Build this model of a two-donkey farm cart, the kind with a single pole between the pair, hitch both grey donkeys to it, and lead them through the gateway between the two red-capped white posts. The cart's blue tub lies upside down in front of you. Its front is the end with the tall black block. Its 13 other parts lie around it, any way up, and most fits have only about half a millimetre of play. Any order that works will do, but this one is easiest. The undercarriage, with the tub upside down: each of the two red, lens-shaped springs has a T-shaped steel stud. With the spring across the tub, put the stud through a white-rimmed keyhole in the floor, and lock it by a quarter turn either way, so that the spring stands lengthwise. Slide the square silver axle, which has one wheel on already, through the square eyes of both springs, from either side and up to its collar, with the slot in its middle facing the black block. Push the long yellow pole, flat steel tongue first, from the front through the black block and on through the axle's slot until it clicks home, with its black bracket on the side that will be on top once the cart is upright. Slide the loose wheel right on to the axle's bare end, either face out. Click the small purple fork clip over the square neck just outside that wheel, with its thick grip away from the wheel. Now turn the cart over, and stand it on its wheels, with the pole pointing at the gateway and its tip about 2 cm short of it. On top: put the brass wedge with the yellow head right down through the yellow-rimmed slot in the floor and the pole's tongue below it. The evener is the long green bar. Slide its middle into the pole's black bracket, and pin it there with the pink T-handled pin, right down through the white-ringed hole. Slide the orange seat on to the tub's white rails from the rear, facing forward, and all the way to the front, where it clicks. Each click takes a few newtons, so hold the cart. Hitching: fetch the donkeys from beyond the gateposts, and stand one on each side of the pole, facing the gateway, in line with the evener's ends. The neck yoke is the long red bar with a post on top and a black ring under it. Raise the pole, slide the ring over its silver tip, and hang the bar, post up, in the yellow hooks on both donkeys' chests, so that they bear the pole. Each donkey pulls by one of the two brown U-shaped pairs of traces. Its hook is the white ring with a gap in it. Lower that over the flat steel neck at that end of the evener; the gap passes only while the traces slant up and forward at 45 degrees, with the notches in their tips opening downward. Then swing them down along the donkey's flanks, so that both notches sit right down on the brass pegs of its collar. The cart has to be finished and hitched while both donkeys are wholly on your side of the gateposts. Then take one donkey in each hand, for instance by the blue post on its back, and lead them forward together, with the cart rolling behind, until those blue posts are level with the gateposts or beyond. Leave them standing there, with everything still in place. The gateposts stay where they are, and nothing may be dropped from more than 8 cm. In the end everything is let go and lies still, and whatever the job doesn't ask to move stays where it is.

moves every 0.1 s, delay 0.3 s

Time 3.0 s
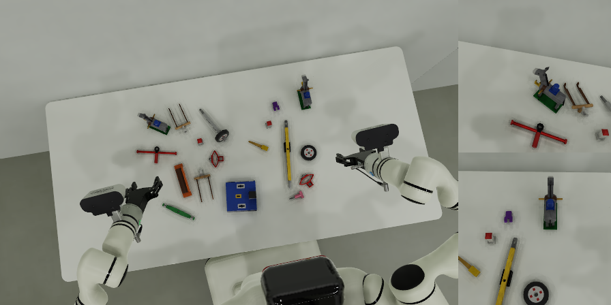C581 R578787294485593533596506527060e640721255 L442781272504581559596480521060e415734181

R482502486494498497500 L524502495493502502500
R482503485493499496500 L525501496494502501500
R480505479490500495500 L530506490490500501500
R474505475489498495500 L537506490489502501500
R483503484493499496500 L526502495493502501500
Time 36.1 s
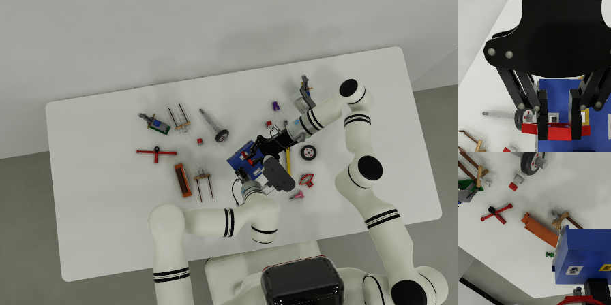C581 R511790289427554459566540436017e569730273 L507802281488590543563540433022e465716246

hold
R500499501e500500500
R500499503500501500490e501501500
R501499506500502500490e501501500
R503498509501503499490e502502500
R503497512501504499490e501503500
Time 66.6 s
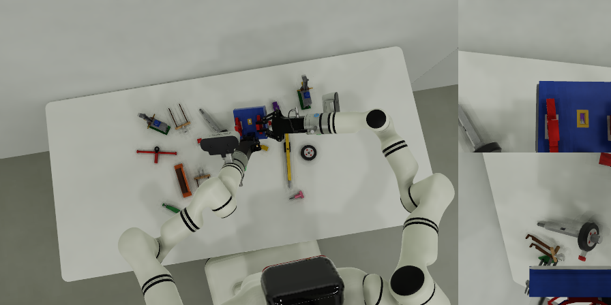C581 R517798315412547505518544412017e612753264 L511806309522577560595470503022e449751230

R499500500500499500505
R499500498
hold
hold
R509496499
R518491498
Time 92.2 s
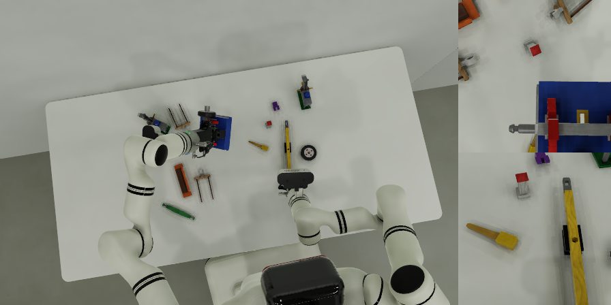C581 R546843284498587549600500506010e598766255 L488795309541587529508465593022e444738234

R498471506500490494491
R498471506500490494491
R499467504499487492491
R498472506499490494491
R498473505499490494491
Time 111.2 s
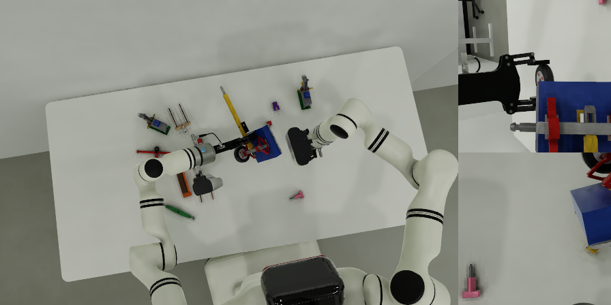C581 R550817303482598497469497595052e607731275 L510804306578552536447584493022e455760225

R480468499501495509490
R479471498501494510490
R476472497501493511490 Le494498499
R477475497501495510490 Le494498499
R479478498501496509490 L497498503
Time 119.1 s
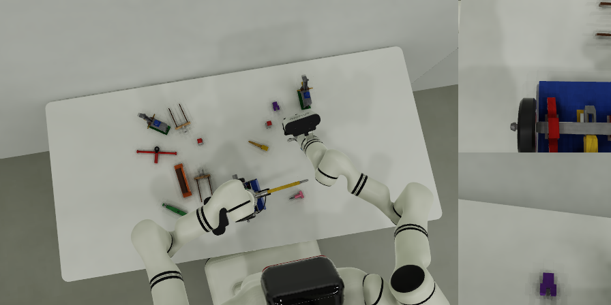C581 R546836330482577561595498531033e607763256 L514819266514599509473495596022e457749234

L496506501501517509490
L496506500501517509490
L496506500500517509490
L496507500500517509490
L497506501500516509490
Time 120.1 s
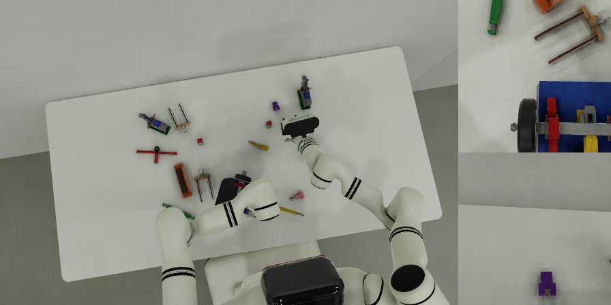C581 R545838331484576562596499526033e604767254 L511825264491599507529496596022e468743241

L500501501501503502490
L499500502e501495502
L498500503e500495502
L498499504
L498500503
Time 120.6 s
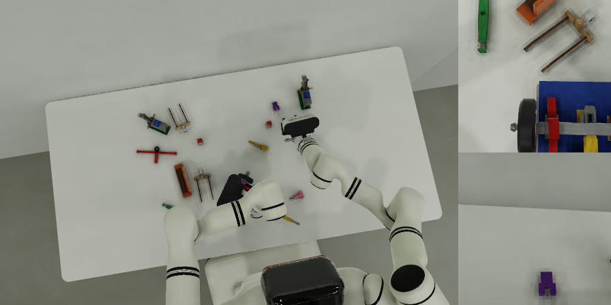C581 R545838331484576562596499526033e604767254 L510827264486599506542500591022e472742242

hold
hold
hold
R489503509 L499506500
R479505517499499500500 L499511500
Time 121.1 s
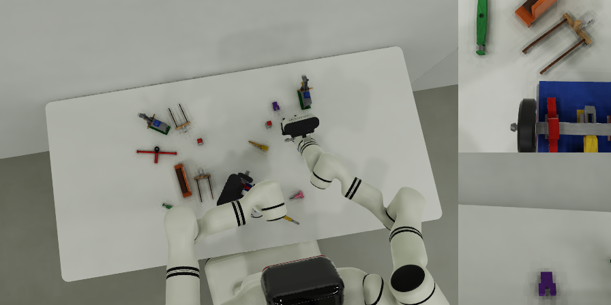C581 R545838331484576562596499526033e603766254 L510827264485599507542500591022e472742242

R476502516 L500511500
R482502514 L501510499
R486505512 L500510499
R488505510 L500509499e502497501
R490503507 L500507500e502495502
R494504506 L501503501
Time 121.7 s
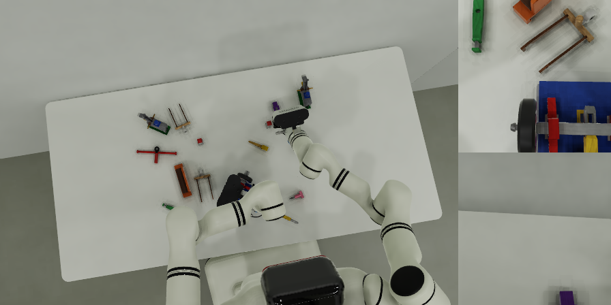C581 R538841337483577562596499527033e595764258 L510831265485599507542500591022e472743241

R497504506e494493507 L500503501
R498505505e494493507 L500504500
R498503507 L500504500
R499502504 L500503500
R497502502 L500501500e502494503
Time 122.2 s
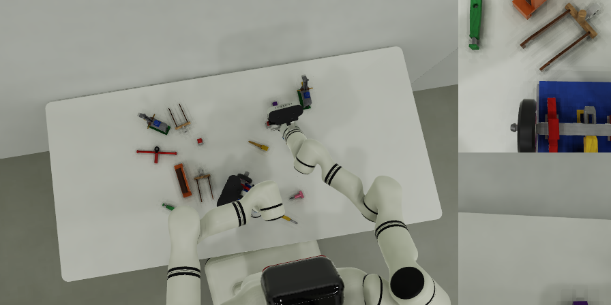C581 R535844340483577561596500527033e589762260 L510834264485599507542500591022e473743241

R498503503 Le502492504
R498502503500499500467 L500500499499500500514
R499501502500499500467 L500500499499500500513
R499500501500500500480 L501500499500500500511
R499500500500500500481
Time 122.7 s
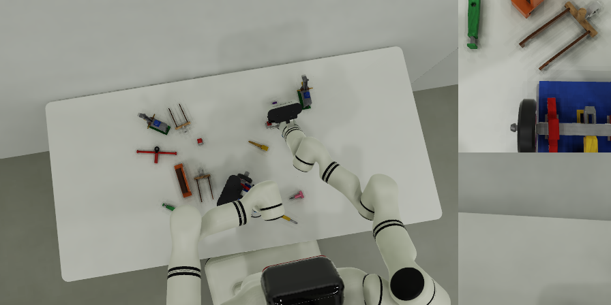C581 R535846342483577561596499527027e587761261 L510835265485599507542500591022e473741242

R499500500500500500481
R500500500500500500481
hold
hold
hold
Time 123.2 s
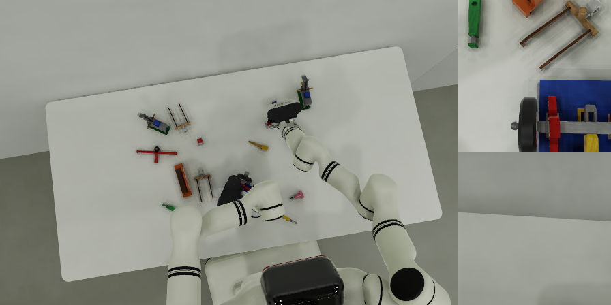C581 R535846342483577561596499527020e586761261 L510835264485599507542500591034e473741242

R500484499500500501490 L502485500
R500469498499500503490 L504470499500500498500
R502465496498501510490 L502468501503501491500
R505470491496503516490 L498473502506501485500
R507475488494504517490 L493480504506500482494
R506476489493504517490 L493484505506500481494
R504475489493503518490 L492487504506500482500
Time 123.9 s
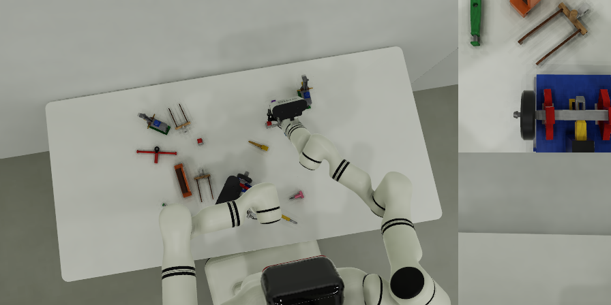C581 R533834340475576559596510527020e596760262 L512825264494599510544494590034e466737242

R504474489493503518490 L493487503506500482500
R504475489492503517490 L492487503506499481500e453514457
R503475489491503517490 L492487503506499481500e457515452
R503475489491503517490 L492489501505499482500
R504474489490502517490 L493487500504500482500
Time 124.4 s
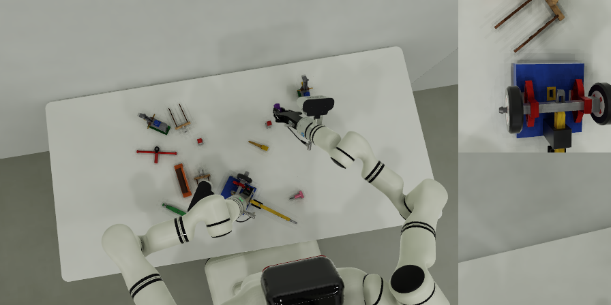C581 R534822333454573551588543519020e613758259 L511816265528594521540469586028e439738230

R504474489489502516490 L493487501504499481500
R503474490489503516490 L493487502505499481500e484511453
R501478486489502515490 L493488502504499481500
R500480483488501515490 L494488501503499480500
R495486477487500515490 L494487501503499480500
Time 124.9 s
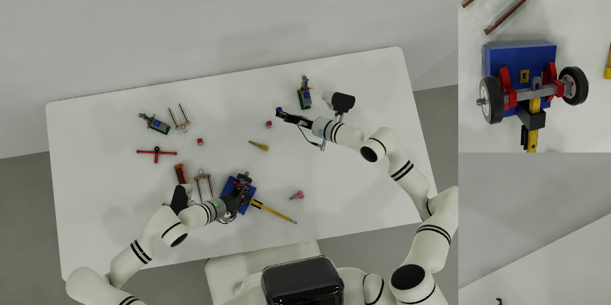C581 R534808327435564540572570505020e624754255 L509808266558577529529448580028e424743207

R492491472486501515490 L496486500503499480500
R488495467486500514490 L498486500503500480500
R487495467486499513490 L499486500503500480500
R492497479491499508490 L501491499501500487500
R492497480492499508490 L501491499501501488500
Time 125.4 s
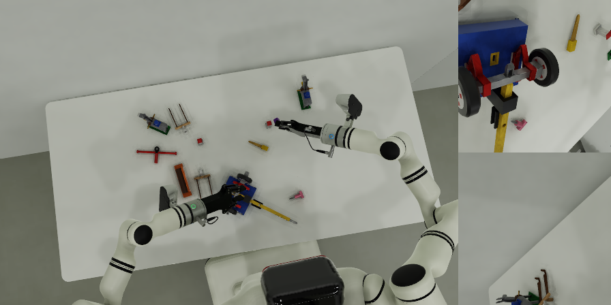C581 R531800315419552527551585487020e627757250 L506801267580550534512433573028e424752190

R489496473488499511490 L498486501504502484500
R492499478491499507490 L499490501502500488500
R492498480491499507490e500504493 L501489500503501487500
R488495473488498510490 L498486501505502484500
R492498479490499507490 L500490501502501488500
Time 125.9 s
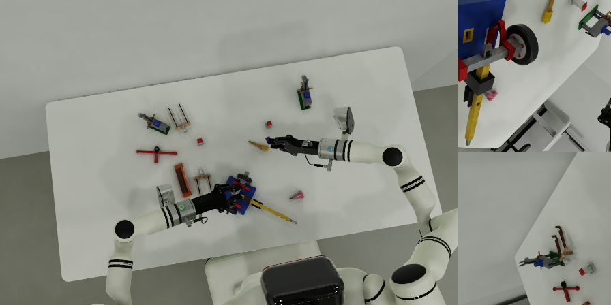C581 R526798302411542516536589471020e626762244 L505796268590527534495428570028e431761188

R492498479490498507490 L503494500501501495500
R488496472487497509490 L501498500
R491498479491498506490
R493498482492498505490 L501498500
R492496480490497506490 L501498500
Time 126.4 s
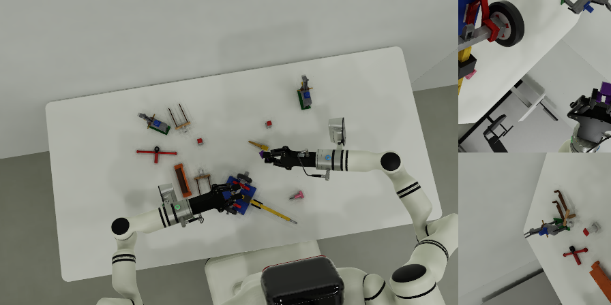C581 R521796290405531506525586456020e625765240 L504792268594511534485427567028e435765191

R491497477489497507490
R495499488494499504490
R496500490496499503490
R496498490495498503490
R496499489494498503490
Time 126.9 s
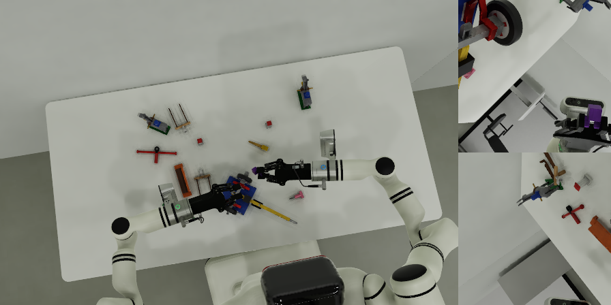C581 R517795280402521498519580443020e623768237 L504792268594510533484427566028e436765191

R496499492496498502490
R497499492497499502490
R497499493497499502490
R497499492496499502490
R497499493497499502490
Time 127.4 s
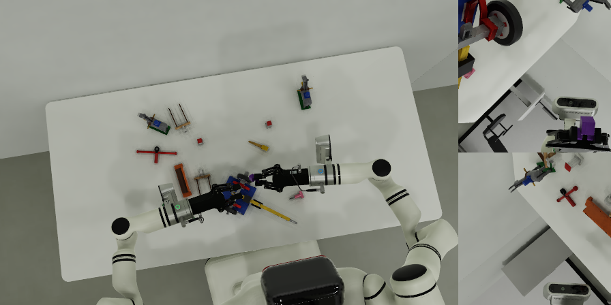C581 R515794276402517493517576437020e621770236 L504792268594510534484427566028e436765191

R498499495498499501490
R500500498
hold
hold
hold
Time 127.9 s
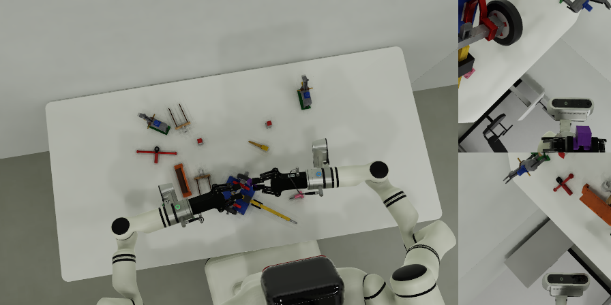C581 R514794273401514491516574434020e620771235 L504792268594510534484427566028e436765192

L504505507
L507509513
L509508513
L507505508
L508503505
L509502503
L508502503
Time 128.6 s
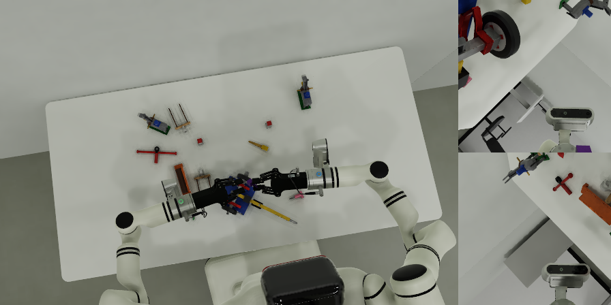C581 R514794272401514491516573434020e620771235 L506795272593510534484427566028e438766196

L508502503
L506501502
L506501501
L507501501
L507501501
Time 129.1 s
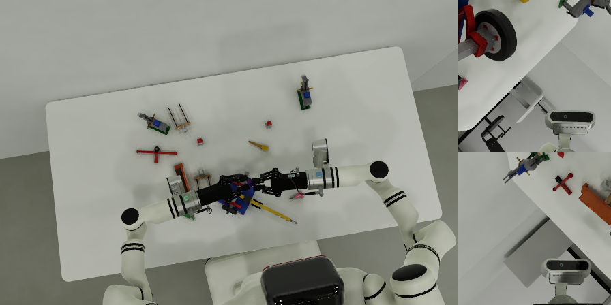C581 R514794272401514491516573434020e620771235 L510796274594510534484427566028e440767198

L504501500500501500472
L502501499500500500472
L501500499500500500484
L501500500500500500487
L501500500500501500487
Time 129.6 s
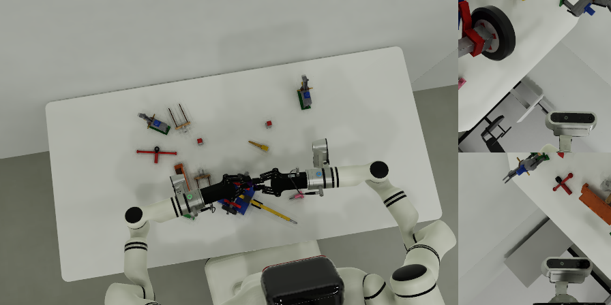C581 R514793272401514491516573434020e620771235 L512796275594510534484427566015e441767199

L501500500500501500487
hold
hold
hold
hold
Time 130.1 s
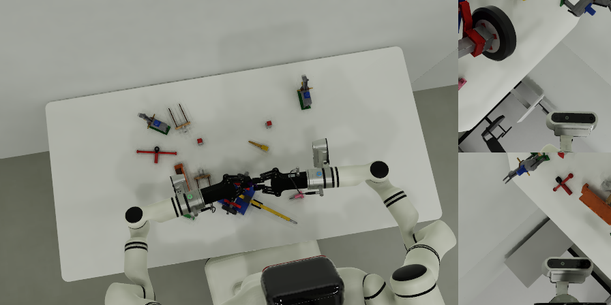C581 R514793273401514491516573434020e620771235 L512796275594510534484427566013e441767199

R500500499500500500516
R499500499500500500516
R499500500500500500513
hold
hold
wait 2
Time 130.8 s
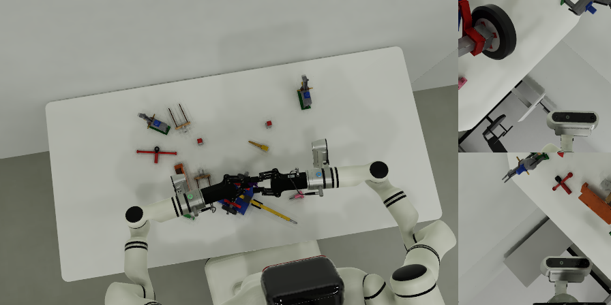C581 R514794272401514491516573434034e620770235 L512796275594510533485427566013e441767199

R511498501
R522497502
R526498502
R523499502
R515503500507499496500 L486499505506498504490
R509508498514498492500 L473499510511497508490
R506509496516498490500 L466500511512497510490
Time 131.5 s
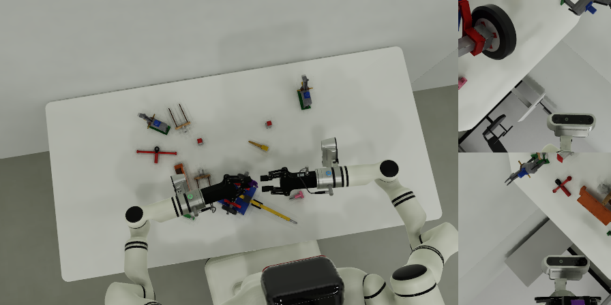C581 R521792273401514491516574434034e624769234 L512796275594510533485427566014e440767199

R507511496516498489500 L467500510512498511490
R508510497516496490500 L468499511513498511490
R508510497516496490500 L468499512513498511490
R507510497516495489500 L468499511512498512490
R506510496516494489500 L468498511512499512490
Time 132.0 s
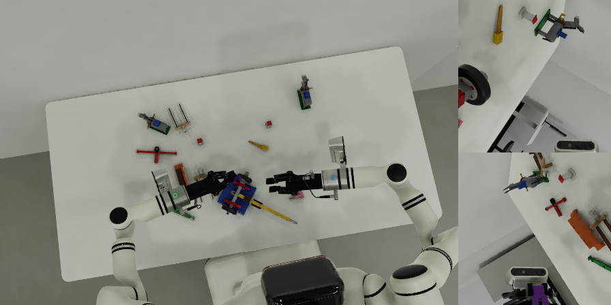C581 R525796272405529493529584454034e630765233 L499795279590516540494413550014e436764199

R507510498516494490500 L480499507507499507490
R507509497515493490500 L494500503
R507509497515493489500
R506509497515492489500
R506509497515491489500
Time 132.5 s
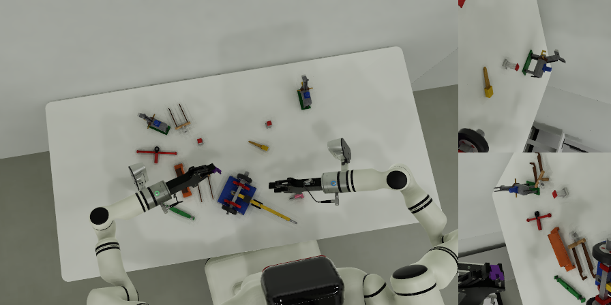C581 R528800271411546495546587480034e634761234 L486795284586523546507406534014e432760199

R506509498514491489500
R505509497514491489500
R504510497513490489500
R501510496513489489500
R498512495513489489500
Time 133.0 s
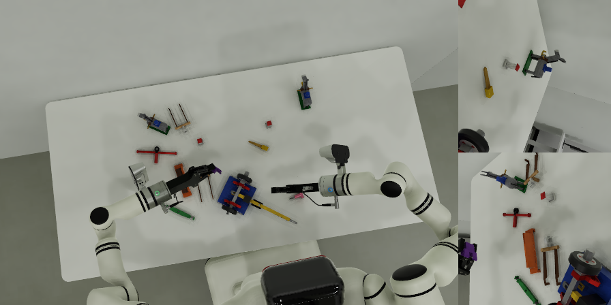C581 R531805270422563497562578509034e636756239 L486795284586523546507406534014e432760199

R495512493512488489500
R493512493512487489500
R492512494512487489500
R492513494511487489500
R492512494510486488500
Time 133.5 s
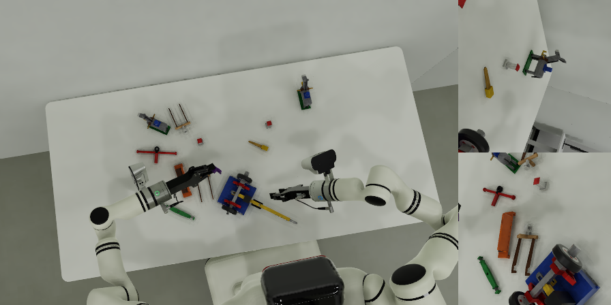C581 R531812267438578501572557540034e631753249 L486795284586523546507406534014e432760199

R492512493509486488500
R491512494509486489500
R492513494508486488500
R492513494508486488500
R492512495507486488500
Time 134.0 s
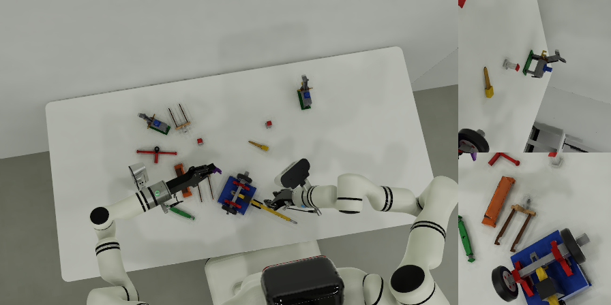C581 R527819264454589503569533564034e617753261 L486795284586523546507406534014e432760199

R495507497504491493500
R496506497503492494500
R497508496504491492500
R495507495504491493500
R497504498502495496500
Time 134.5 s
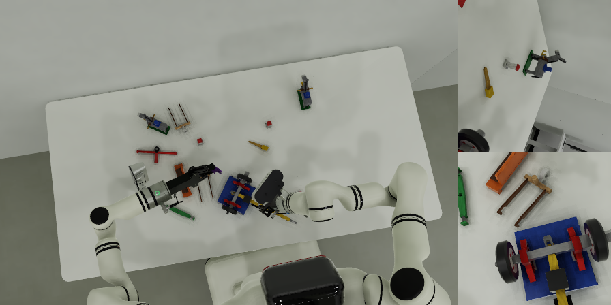C581 R524824262470595505558514580034e600751268 L486795284586523546507406534014e432760199

R499504500501496496500
R499505498502494495500
R498506497502493495500
R497506497502493495500
R498505498502495495500
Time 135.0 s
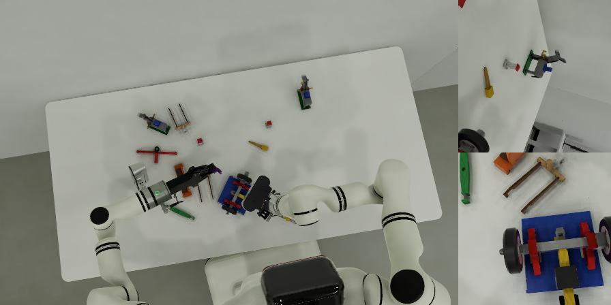C581 R523827261478597507549505587034e591750270 L486795284586523546507406534014e432760199

R499502498501497497500
hold
hold
hold
hold
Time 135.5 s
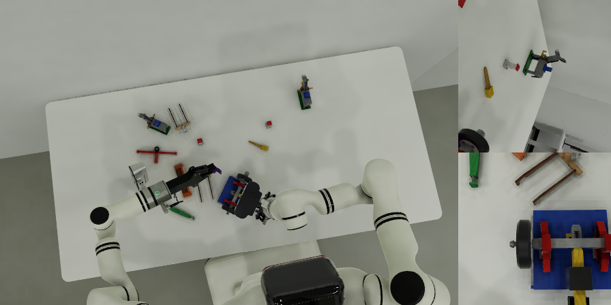C581 R521829259484598508542500591034e583749270 L486795284586523546507406534014e432760199

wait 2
R489500506
R479500510
R476499510
R482502506
R487505505
R489506504
R492504503
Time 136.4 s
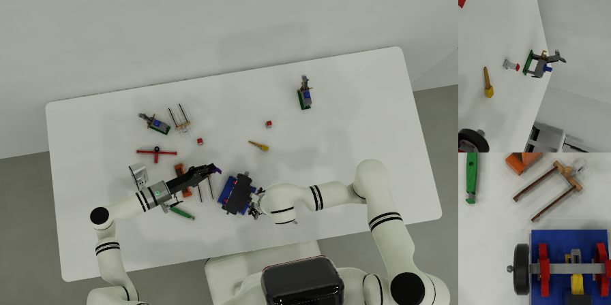C581 R515829263485598508542499591034e578748269 L486795284586523546507406534014e432760199

R495504501
R498506500
R499507500e499497501
R500507500e499496502
R499505502
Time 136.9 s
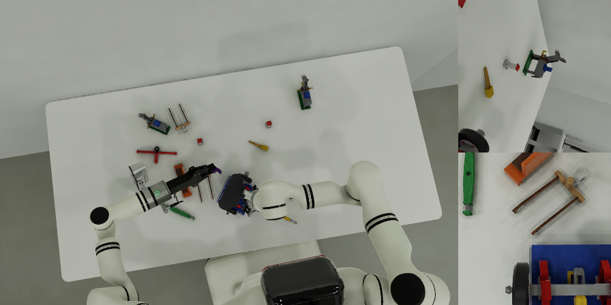C581 R511832265484598508542499591034e575748268 L486795284586523546507406534014e432760199

R499505502
R499503500499501500466
R499501499499501500466
R499500500500500500478
R499500500500500500479
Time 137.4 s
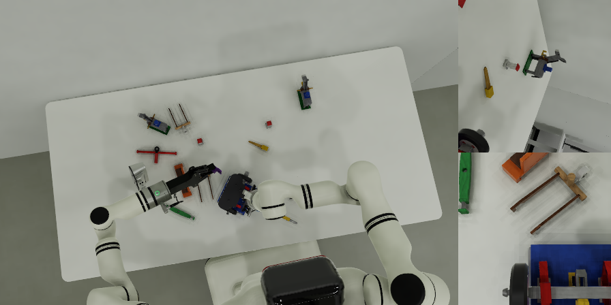C581 R511835265485599508542499591028e575748268 L486795284586523546507406534014e432760199

R500500500500500500479
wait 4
R500485501 L496500502
R500470502499501501490 L493501505
R498474504 L494499506
R501477510496503501490 L500497501
R502472514491506501490 L504498496
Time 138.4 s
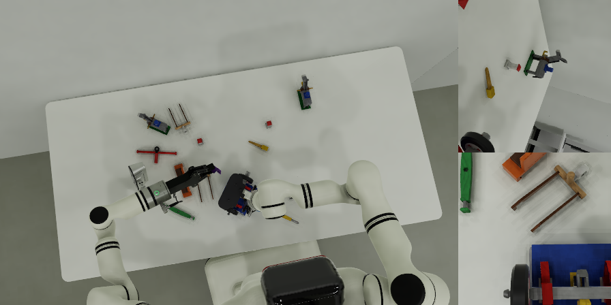C581 R511831264485599507543500590022e575746269 L485795284586524546508406534014e432760200

R502466521490509502490 L504500495
R503467520490509502490 L502502496
R502468520490509501490 L500501498
R502470518491508501490
R500480511494505501490
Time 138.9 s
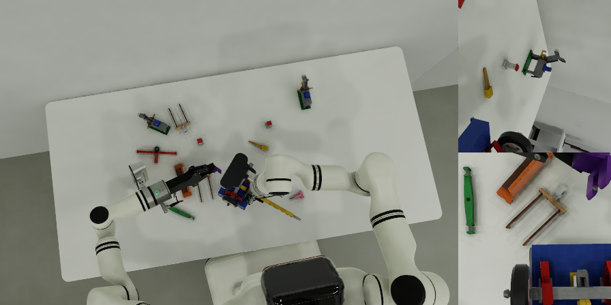C581 R512817270483598496550512586022e578739273 L486795284586523546508406533014e432760200

R500484509495504501490
R501484508495504500490
R501483510495504500490
R500486507496503501490
R499489506497503501490
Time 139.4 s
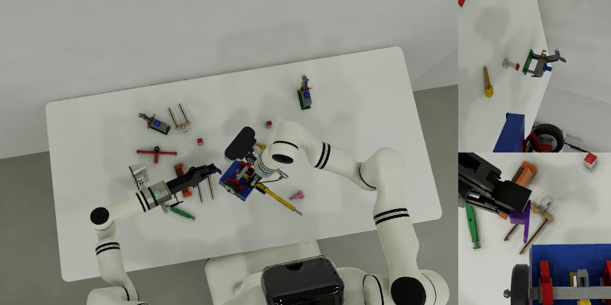C581 R513806277481597485559524578022e578733275 L486795284586523546507406534014e432760199

R499491504497501500490
R499491504498501500490
R498492503498502501490
R499492503
R500492504498502500490
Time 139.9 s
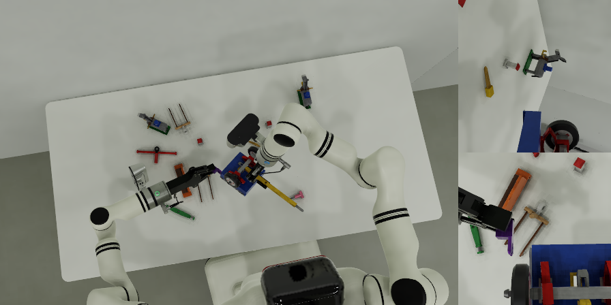C581 R514801280481596479562528573022e577729276 L486795284586523546507406534014e432760199

R499494503
R498497501
R498498499
R498498499
R498498499
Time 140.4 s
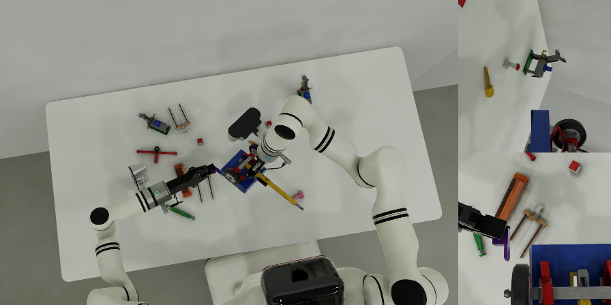C581 R514798282480595477564530571022e575727276 L486795284586523546507406534014e432760199

R498498499
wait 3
L501500500
L503500499
L506500497
L507499495
L506499495
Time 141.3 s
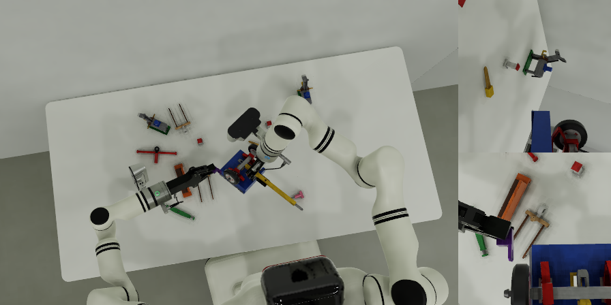C581 R514798281480595477564530571022e575727276 L486795284586523546507406534014e432760199

L505500496
L506500496
L507499495
L505499496
L502500498
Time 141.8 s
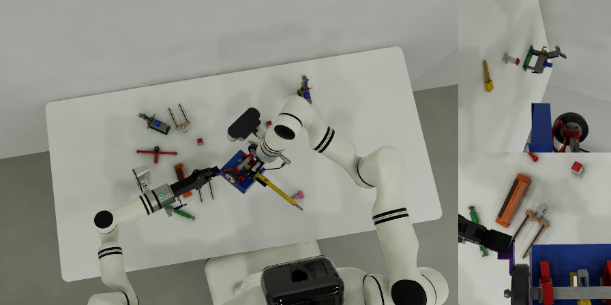C581 R514798281480595477564530571022e575727276 L489794282586523546508406534014e432761196

hold
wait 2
L501499500499499500490
L500499499
L500500499
L500500499
